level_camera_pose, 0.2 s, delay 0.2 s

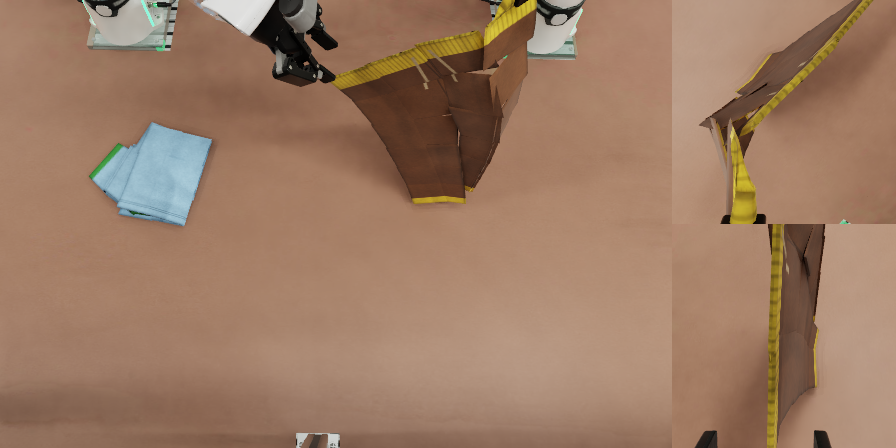R -12 588 443, 59 81 3, -7 9 -99, 51. L 212 450 435, 11 99 6, -55 1 83, 12. Camera 1040, 0 95 32, 100 0 0
R497647361559581503493509401051 L553612359511599506445501583012

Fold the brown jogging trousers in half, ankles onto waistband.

R500651361559581503493509401030 L553612359511599506445501583000
